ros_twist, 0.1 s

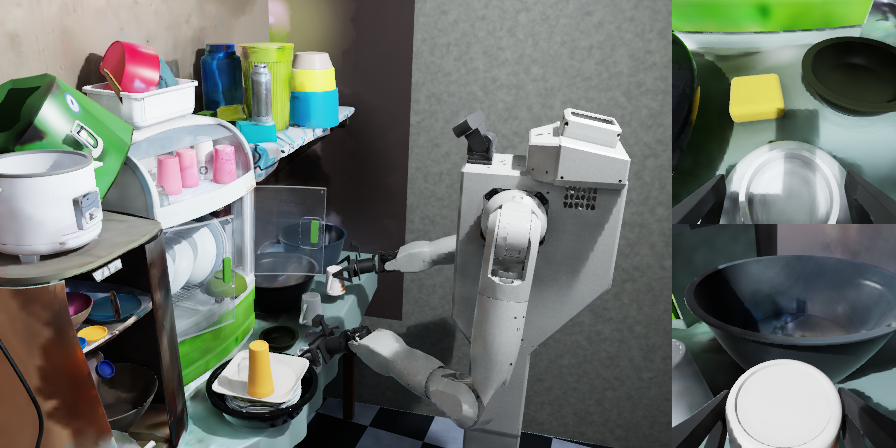R 627 -459 135, 94 27 -19, 28 -96 0, 66. L 585 0 61, 89 -12 -43, -13 -99 0, 73. Base. Head -7 36. Camera 6 1618 1116, 27 -90 -34, -96 -29 0

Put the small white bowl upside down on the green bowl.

right_twist: {linear: {x: -0.060, y: 0.107, z: 0.067}, angular: {x: 0.05, y: 0.01, z: 0.08}}
right_gripper: {position: 0.050}
left_twist: {linear: {x: 0.008, y: -0.002, z: -0.004}, angular: {x: 0.00, y: 0.00, z: 0.00}}
left_gripper: {position: 0.073}
cmd_vel: {linear: {x: 0.000, y: 0.000}, angular: {z: 0.00}}
head: {pan: 0.00, tilt: 0.00}
